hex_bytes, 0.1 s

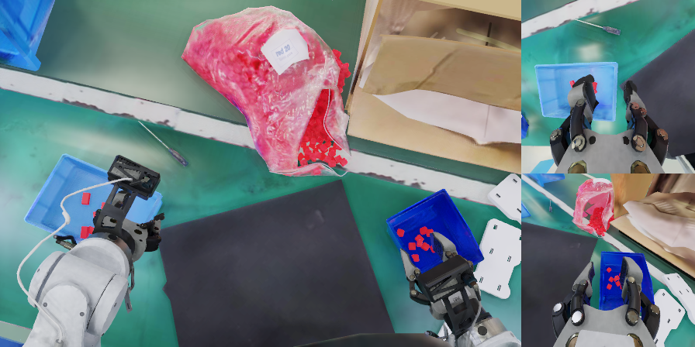R 247 922 121, -41 32 86, 88 -11 46, 47. L -192 935 176, 12 82 56, 91 13 -38, 46. Camera 1025, 0 97 25, 100 0 0

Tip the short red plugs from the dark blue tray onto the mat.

7DA7EE8007FE7EC7EB9DC7F58088117F57EA81C9EF
